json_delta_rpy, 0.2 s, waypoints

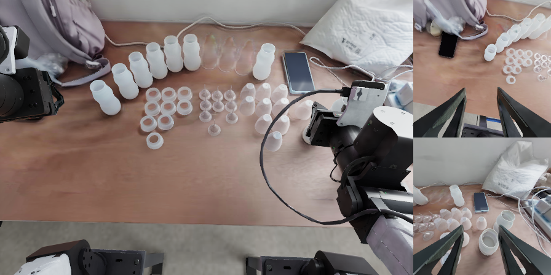R 327 -260 148, 92 -8 -39, -8 -100 1, 59. L 272 289 229, 49 11 -86, 21 -98 0, 52. Camera 50 -10 564, 43 2 -90, 4 -100 -1

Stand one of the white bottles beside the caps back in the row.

{"right": {"position": {"x": 1.3, "y": -20.2, "z": 12.1}, "rotation": {"roll": 0.6, "pitch": -2.5, "yaw": -4.1}, "grip": 0.61}, "left": {"position": {"x": 0.1, "y": 0.0, "z": -0.1}, "rotation": {"roll": 0.1, "pitch": 0.0, "yaw": 0.0}, "grip": 0.54}}
